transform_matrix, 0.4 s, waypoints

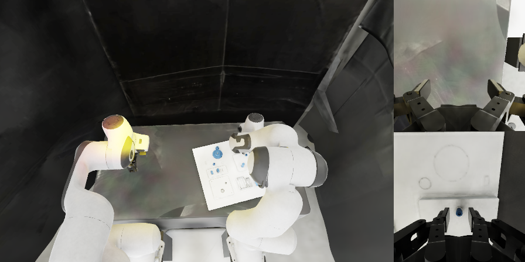R 462 -329 66, -5 -4 -100, 18 -98 3, 30. L 331 248 311, 1 2 -100, -100 3 -1, 85. Camera -85 -27 1222, 52 -1 -85, -5 -100 -2
right matrix: 0.982 0.180 -0.050 0.462 0.179 -0.983 -0.037 -0.329 -0.056 0.028 -0.998 0.066; gripper: 0.030
left matrix: -0.027 -1.000 0.011 0.331 -0.999 0.027 0.019 0.248 -0.019 -0.010 -1.000 0.311; gripper: 0.085

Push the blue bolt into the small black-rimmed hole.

right matrix: 0.979 0.194 -0.061 0.455 0.194 -0.981 -0.009 -0.331 -0.061 -0.003 -0.998 0.050
